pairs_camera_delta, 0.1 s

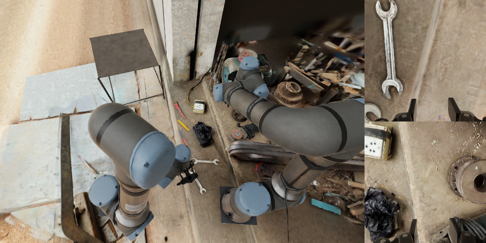R 286 -96 1081, -2 50 86, 100 -5 5, 45. L -3 286 1056, -1 50 86, -89 38 -23, 44. Camera 1073, 2 -50 -87

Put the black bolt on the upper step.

R: position x=+0 y=+0 z=+0 grip=-1 | L: position x=-14 y=-13 z=+14 rotation rx=-0.3 ry=-1.4 rz=+0.8 grip=+1
